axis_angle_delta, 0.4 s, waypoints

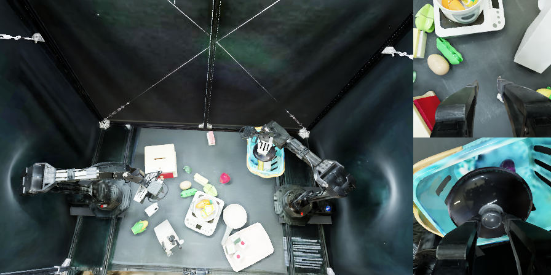R 238 -299 170, -3 -13 -99, 93 -37 2, 25. L -6 195 156, -25 -56 -79, -91 42 -1, 24. Camera -232 29 1236, 44 -3 -90, 3 -100 5

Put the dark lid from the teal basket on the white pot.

right position: 0.3 0.4 1.0; rotation: 0.74 -0.63 -0.23 1.7; gripper: 1.7
left position: 0.0 0.0 0.0; gripper: 2.4
